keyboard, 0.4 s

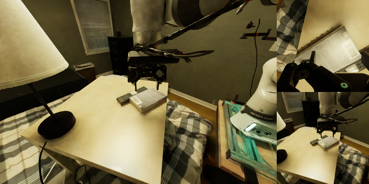R 28 229 344, 1 100 0, -100 1 -2, 88. Camera 336, -2 57 82, 100 4 0

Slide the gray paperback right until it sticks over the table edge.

> a4 f52 s16
